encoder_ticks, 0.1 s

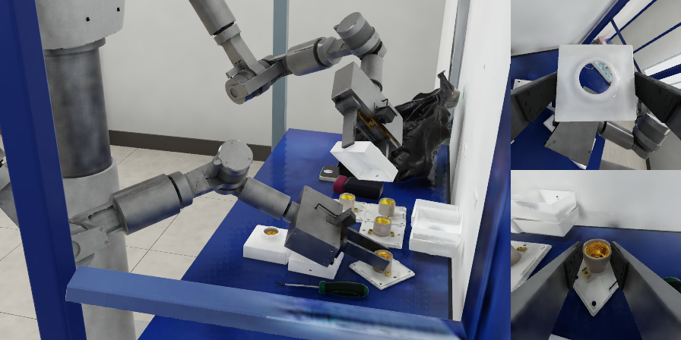R joints 128 -98 -138 -66 -28 53 57, 622 -35 33, 90 8 -42, 8 -100 0, 32. L joints -124 -93 121 -82 -69 67 1, 578 -13 214, 6 -93 -37, -60 -33 73, 86. Camera 635 -953 604, -24 88 -41, 97 26 0
3506,928,483,1292,1734,2654,2691,32,641,989,3427,1120,1268,2811,2058,86

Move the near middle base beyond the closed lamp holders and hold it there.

3505,931,482,1292,1736,2650,2691,20,539,966,3531,1174,1400,2852,1939,70
